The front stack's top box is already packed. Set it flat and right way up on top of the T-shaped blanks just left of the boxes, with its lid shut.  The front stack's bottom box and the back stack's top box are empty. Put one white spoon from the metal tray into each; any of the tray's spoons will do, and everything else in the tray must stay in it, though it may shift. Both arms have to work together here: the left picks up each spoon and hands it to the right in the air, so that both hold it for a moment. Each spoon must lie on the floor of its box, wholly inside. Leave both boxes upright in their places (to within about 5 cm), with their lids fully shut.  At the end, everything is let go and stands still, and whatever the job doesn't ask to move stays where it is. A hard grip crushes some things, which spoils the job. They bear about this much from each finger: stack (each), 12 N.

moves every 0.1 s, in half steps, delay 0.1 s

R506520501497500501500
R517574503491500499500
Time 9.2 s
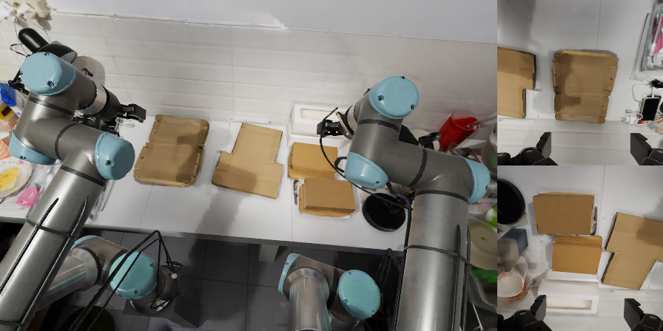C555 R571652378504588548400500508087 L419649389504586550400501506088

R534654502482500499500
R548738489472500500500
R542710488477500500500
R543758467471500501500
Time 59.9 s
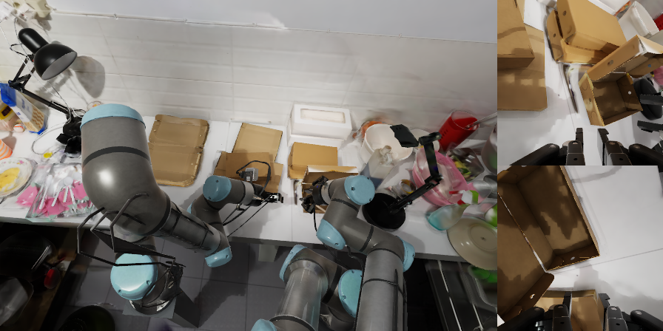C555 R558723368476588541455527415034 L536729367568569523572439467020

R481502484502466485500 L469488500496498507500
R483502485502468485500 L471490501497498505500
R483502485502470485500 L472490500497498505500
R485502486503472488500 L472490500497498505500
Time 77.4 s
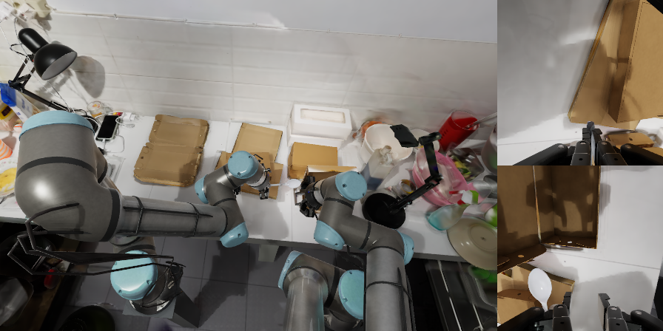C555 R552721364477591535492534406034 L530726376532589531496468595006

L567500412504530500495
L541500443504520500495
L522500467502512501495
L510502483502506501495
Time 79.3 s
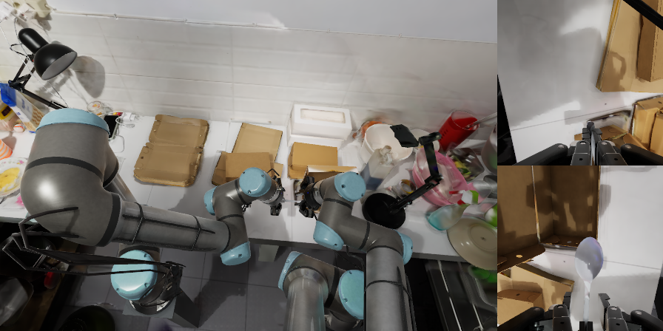C555 R552722364477591535492534406034 L538726365536589529508466594006

R495514504
R496514502
R496512502
R496510502
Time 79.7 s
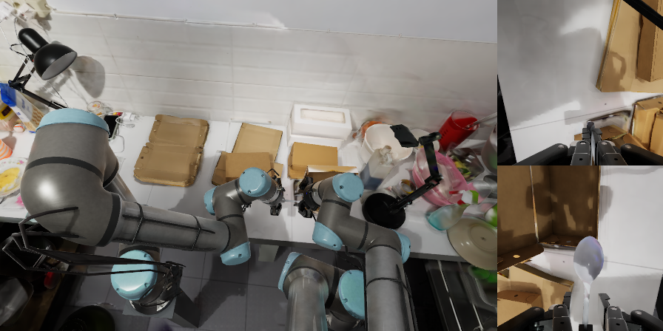C555 R551724364477591535492534406034 L538726365536589529508466594006

R496510502
R497508501
R497508501
R497508501
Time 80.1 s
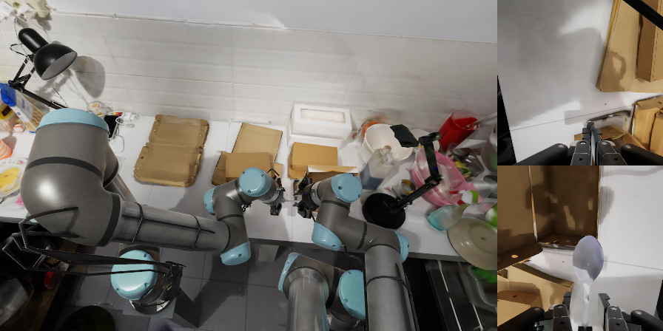C555 R551725364477591535492534406034 L538726365536589529508466594006

R497508501
R497508501
R496508502
R496510502
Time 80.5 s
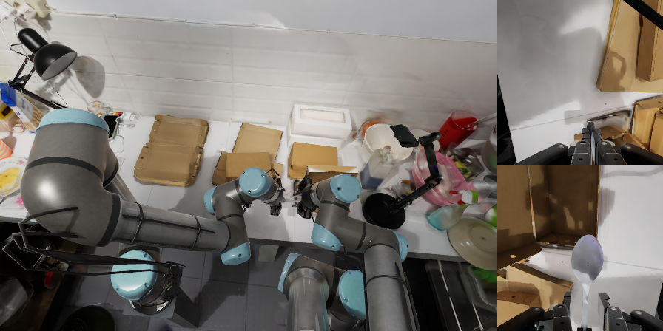C555 R551726365477591535492534406034 L538726365536589529508466594006

R496510502
R497510501
R499508502
R499504502500500500466
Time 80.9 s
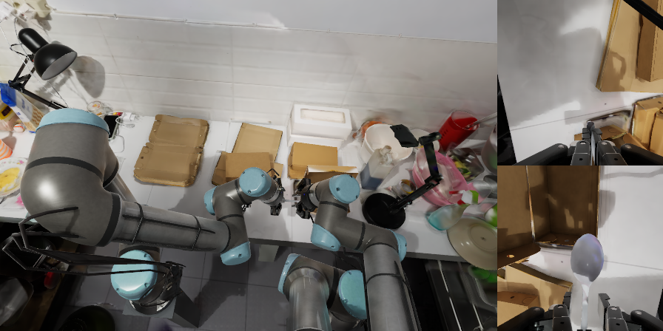C555 R550727365477591535492534406034 L538726365536589529508466594006

R500502500500500500466
R500502500500500500466
hold
R500502500501500498477
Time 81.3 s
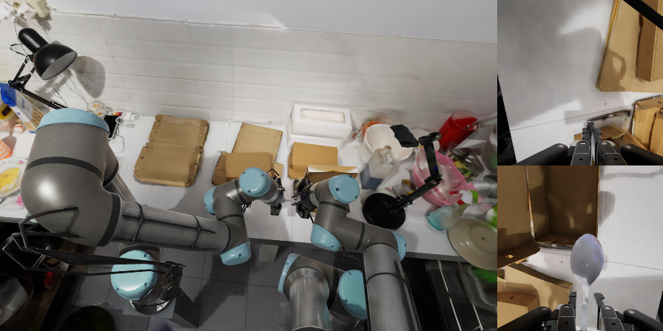C555 R550727365477591535492534406009 L538726365536589529508466594006

R500500500501500498491
R500500500501500498493
R500500500500500500493
R500500500500500500493
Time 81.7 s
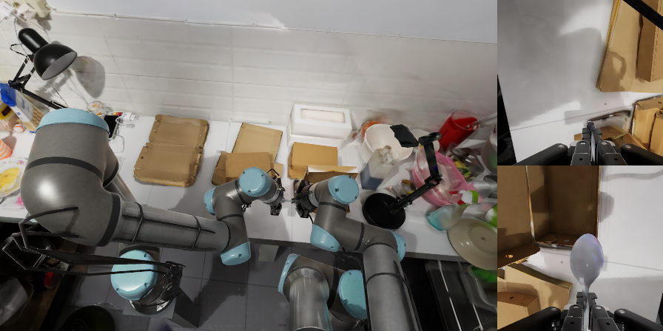C555 R550727365477591535492534406007 L538726365536589529508466594006

hold
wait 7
L500500500500500500514
L500500500500500500514
L500500500500500500514
